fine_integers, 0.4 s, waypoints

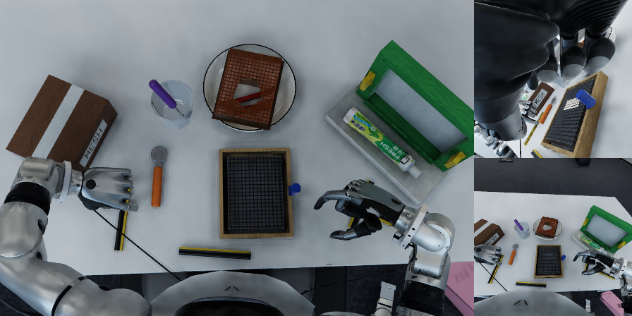R 177 -151 119, -43 82 -37, -85 -51 -15, 43, tips 3 -65 139, 2 -122 137, 13 -74 87, 27 -78 83, 40 -81 75. L 208 216 10, -9 -7 -99, -2 -100 7, 24, tips -4 76 133, -6 114 132, 5 79 82, 19 82 79, 34 82 75. Camera 61 -6 947, 25 1 -97, 4 -100 0
17725,-15073,11899,-19400,9744,11907,4315,341,-6526,13888,243,-12227,13711,1307,-7400,8719,2685,-7803,8256,3985,-8088,7457,20785,21601,956,30651,-397,-1354,2439,-395,7566,13319,-558,11383,13206,497,7876,8209,1936,8236,7918,3393,8245,7525

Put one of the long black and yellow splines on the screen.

17770,-15114,11847,-19405,9748,11907,4628,376,-6626,13864,270,-12126,13706,1307,-7400,8718,2685,-7802,8259,3984,-8088,7456,20701,21523,545,30734,-530,-1362,843,-222,8073,13100,-455,10768,13016,498,7876,8212,1936,8236,7918,3393,8245,7525
